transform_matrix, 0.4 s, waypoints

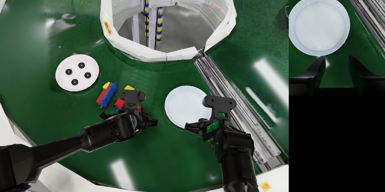R 406 -249 114, 46 5 -89, 11 -99 0, 37. L 396 -6 41, 44 8 -89, -16 99 1, 44. Camera 168 -115 748, 41 13 -90, 27 -96 -1
right matrix: 0.882 0.106 0.459 0.406 0.092 -0.994 0.053 -0.249 0.462 -0.004 -0.887 0.114; gripper: 0.037
left matrix: -0.884 -0.162 0.439 0.396 -0.139 0.987 0.084 -0.006 -0.447 0.013 -0.895 0.041; gripper: 0.044

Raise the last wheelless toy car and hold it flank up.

right matrix: 0.882 0.106 0.460 0.406 0.091 -0.994 0.054 -0.250 0.463 -0.006 -0.886 0.115
left matrix: -0.923 -0.098 0.372 0.397 -0.098 0.995 0.020 0.026 -0.372 -0.018 -0.928 0.111; gripper: 0.045
